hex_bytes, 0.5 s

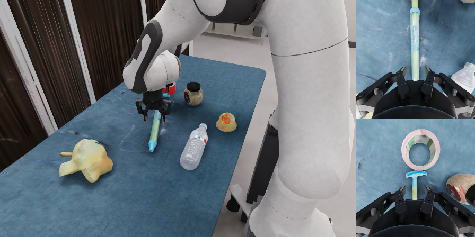R -86 596 1001, 0 100 0, 100 0 -3, 55. L -95 590 761, 0 100 0, 100 0 -4, 55. Camera 662, 0 61 79, 100 0 0

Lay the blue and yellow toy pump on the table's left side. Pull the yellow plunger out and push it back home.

80A7ED9B38008008005A57FF7F89C88037FB7DF5A5
